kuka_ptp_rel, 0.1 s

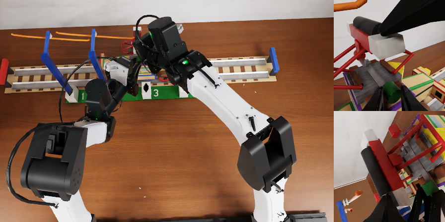R joints 32 119 106 -22 -6 85, 500 86 227, 63 53 -57, -44 -36 -82, 0. L joints -10 113 47 62 22 2, 487 98 165, 84 -54 -6, -54 -84 1, 19. Camera 29 22 899, 37 -1 -93, -4 -100 0

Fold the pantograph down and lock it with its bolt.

R: PTP_REL {A1 0.01, A2 0.07, A3 0.01, A4 -0.08, A5 0.03, A6 -0.02}
L: GRIP(0.0)
